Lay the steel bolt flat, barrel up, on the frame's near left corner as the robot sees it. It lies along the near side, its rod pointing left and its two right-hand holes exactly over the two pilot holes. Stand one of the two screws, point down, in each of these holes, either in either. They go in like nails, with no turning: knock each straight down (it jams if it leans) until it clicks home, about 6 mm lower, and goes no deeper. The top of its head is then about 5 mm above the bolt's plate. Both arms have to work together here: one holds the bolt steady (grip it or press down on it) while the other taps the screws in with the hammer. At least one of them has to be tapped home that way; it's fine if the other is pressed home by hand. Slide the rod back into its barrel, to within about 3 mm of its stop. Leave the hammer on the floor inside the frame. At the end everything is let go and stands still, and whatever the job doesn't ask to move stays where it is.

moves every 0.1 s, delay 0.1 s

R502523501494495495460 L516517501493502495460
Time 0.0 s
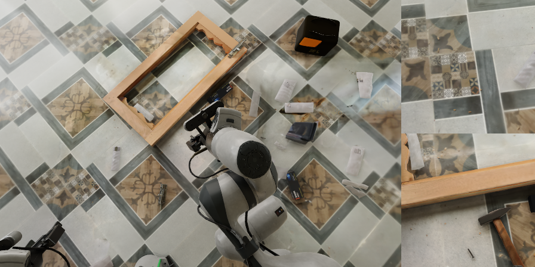C578 R499673293473589537581500559089e576621165 L378671211474588539581498558089e481621101

R504547503487489490460 L533533503485505490460
R507567505481484485460 L547547505479507486460
R508577507478482483460 L554552509476507484460
R509579509477481481460 L555553510475507483463
R509576513477481481466 L555552510474507483472
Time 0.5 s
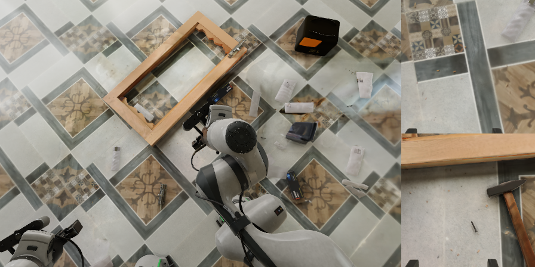C578 R502698291483598512569503572040e569608182 L396690211492598516586499550045e473613106

R509574516477481480476 L554550510474507482481
R509574519478480480486 L554549510473506482490
R510572520478480480500 L554548511473506482500
R510571520478480480500 L554548512473507482500
R508563520483482485500 L554549513479510487500
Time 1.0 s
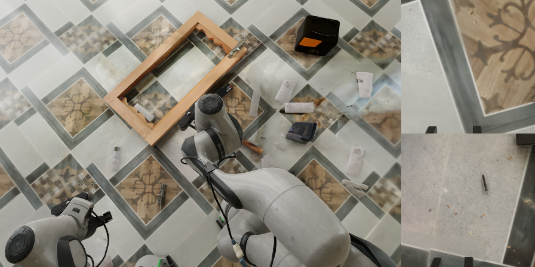C578 R505726293506599484552510585021e550596211 L416710212512598485591495542030e460601121

R506557518487484491500 L554550514486514491500
R502546516499489506500 L554550514497518497500
R499538515510494520500 L554550514505522501500
R500527511518497530500 L554551511511525504500
R502519503522499534500 L553551507513526505500
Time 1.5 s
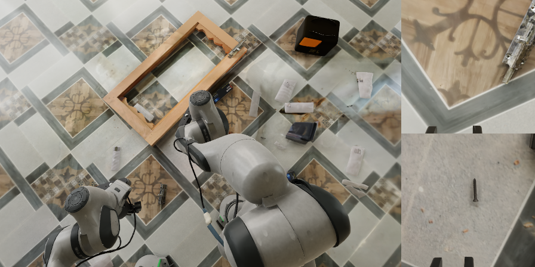C578 R505743299500599486541513590021e537595228 L434728217511597478598494521030e451595135

R503512498523500536500 L549551504514526506500
R500508495524499536500 L545551504514526505500
R497507496526499536500 L532551502510518503500
R495509498528499538500e531506519 L521551501505510501500
R496523499524499531500e447508525 L511536501502504499500
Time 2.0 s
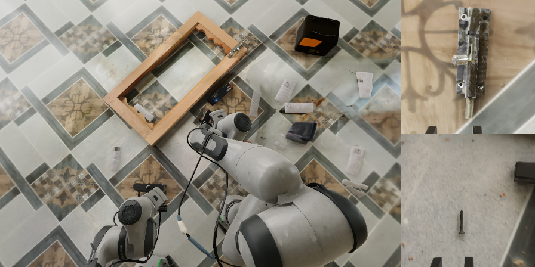C578 R506748299464593506538509592021e541596229 L449747218499600493600500493030e450595142

R498538500521500524500e378523529 L506523502
R498534505519500518500e376523525 L502510504
R502526519520500510500e380522520 L500503505
R507516533520500502500e396520512 L500499506
R510507536516498497500 L500498506
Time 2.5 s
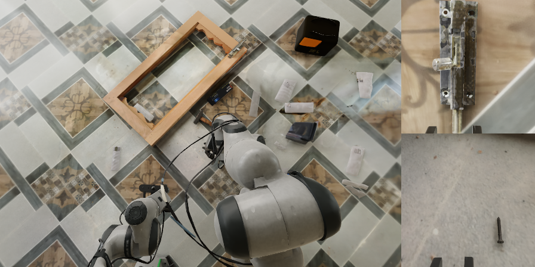C578 R504757293443581516539509592021e529598234 L450753218501600492600499492030e448595152

R506502526509497496500 L500498505
R502498518506498498500 L500499503
R500496513505499501500
R499495510504500502500
R500496507503500502500
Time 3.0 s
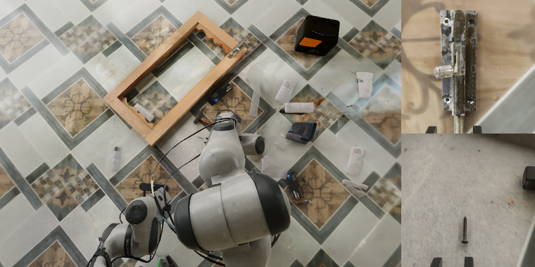C578 R505758299446582520536501593021e513601235 L450752219500600493600499491030e448595152

R500497504
R499499502
hold
hold
hold
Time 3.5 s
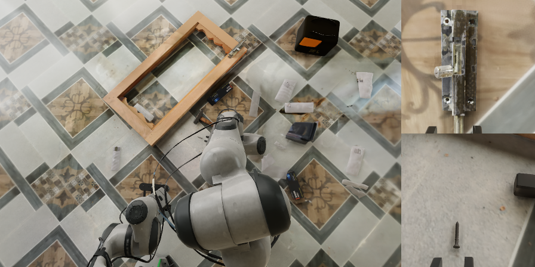C578 R505757299445581522536500593021e513601235 L450753219500600493600499492030e448595153

hold
L501509505
L501517510
L502516510
L504519512
L505519513499500499500
L504519513
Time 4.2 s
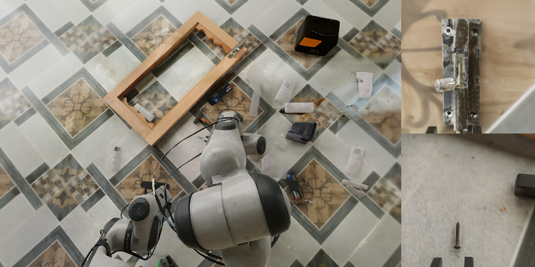C578 R505757299445581521536500593021e513601235 L450757222498600493600501491030e445596161

L504515510
L504513507
L502512505
L500508503
L499507502
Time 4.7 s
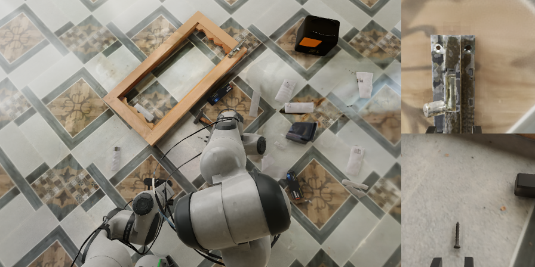C578 R505757299445581521536500593021e513602235 L452762224499600493600500491030e441598170

L498507502
L497507502
L497508502
L498508502
L499508502
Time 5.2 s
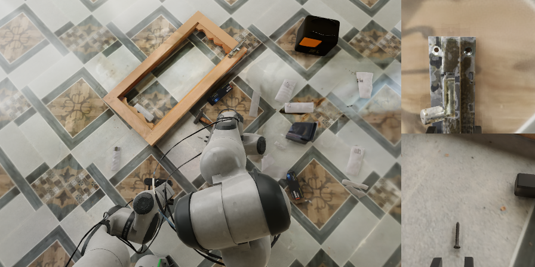C578 R505757299445581521536500593021e513602235 L451764224499600493600500491030e439599173

L500506502
L500506500
L500506500
L500506499
L500506499
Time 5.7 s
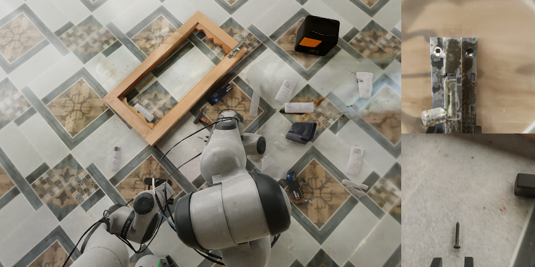C578 R505757299445581521536500593021e513602235 L451764225499600494600501491031e439599174

L500506499
L500506499
L500506499
L500503499499500499470
L500499499499500499470
L500499498498500499473
L500500497498500499483
L499500497498501499488
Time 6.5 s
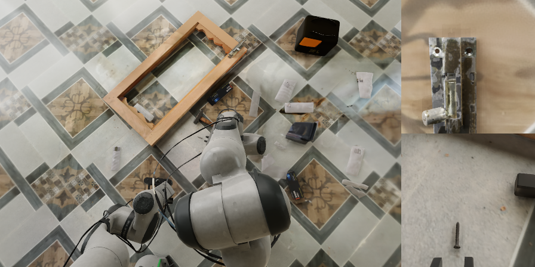C578 R505757299445581521536500593021e513602235 L451764225499600494600500492012e439599174

L499500497498501499488
L499500497498501499488
L499500497
L498478497
L498455497
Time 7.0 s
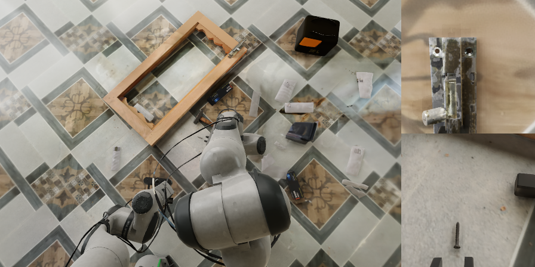C578 R505757299445581521536500593021e513602235 L452763224502600491600497492012e441598170

L492447512496505505490
L484444529494509510490
L476456550490513514490
L472470564485515516490
L472484573481514516490
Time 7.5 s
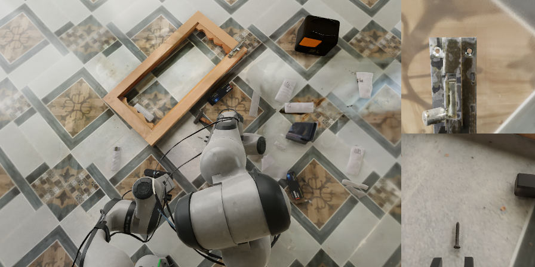C578 R505757299445581521536500593021e513602235 L448747233489598481597507478012e443598167

L477496578479513515490
L480506581480513511490
L480512582483513509490
L479515582494514500490
L478515581503516492490
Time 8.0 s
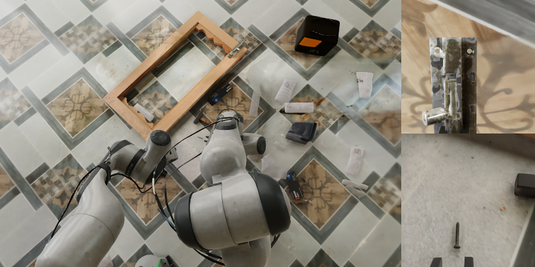C578 R505757299445581521536500593021e513602235 L440745262472590467589511455012e430608190

L474511579510517486490
L471507579514517483490
L471506577517518481490
L474508575517518480490
L482515558513514485490
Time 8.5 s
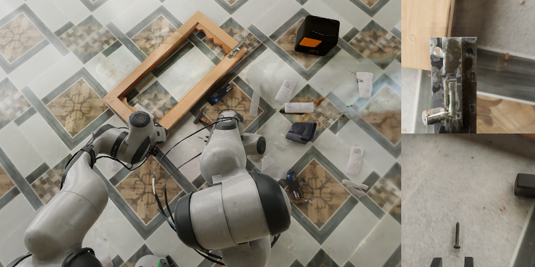C578 R505757299445581521536500593021e513602235 L431748287487598486579502439012e422616198

L491522543509509489490
L500519527505505494490
L505513517503503497490
L504506512502502499490
L502500510
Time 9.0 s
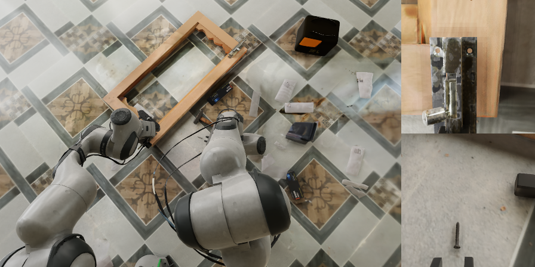C578 R505757299445581521536500593021e513602235 L428754295496600492575498433012e415621201

L500498509
L500498507
L499500505
L498501503
L497502502
